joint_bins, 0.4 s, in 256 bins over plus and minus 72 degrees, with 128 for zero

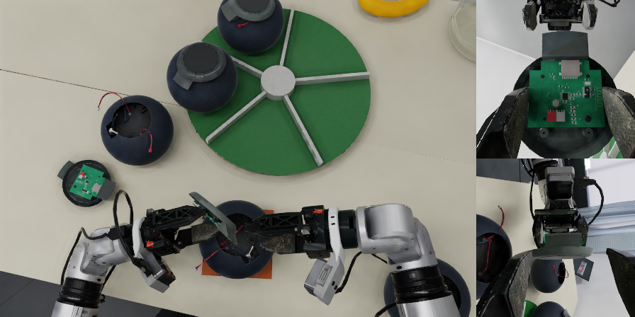R joints -67 -55 48 20 35 -70 69, 241 -33 234, -22 92 -33, 12 36 92, 59. L joints -15 25 3 4 24 -67 -21, 254 47 195, 36 -88 32, -12 -38 -92, 56. Camera 140 -23 842, 32 7 -95, 21 -98 0

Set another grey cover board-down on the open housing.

128 127 128 128 129 128 128 187 128 128 128 128 128 128 128 124
